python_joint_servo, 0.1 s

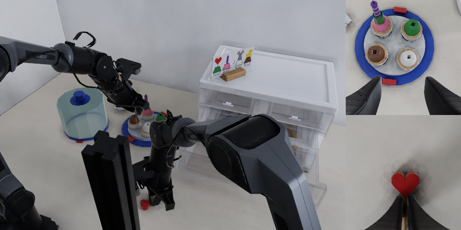R joints 49 128 -86 12 52 -86, 203 76 13, -13 11 -99, 71 71 -1, 4. L joints -14 92 -56 -1 29 1, 379 223 151, 48 -9 -87, -19 -98 0, 43. Camera -199 -140 657, 72 30 -62, 38 -93 0
right.servo_j([0.857, 2.233, -1.499, 0.216, 0.903, -1.508])
right.gripper.move(0.004)
left.servo_j([-0.252, 1.613, -0.981, -0.010, 0.512, 0.025])
left.gripper.move(0.043)

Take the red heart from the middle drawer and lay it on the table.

right.servo_j([0.857, 2.232, -1.501, 0.222, 0.888, -1.514])
right.gripper.move(0.000)
left.servo_j([-0.253, 1.613, -0.986, 0.002, 0.508, 0.006])
left.gripper.move(0.045)
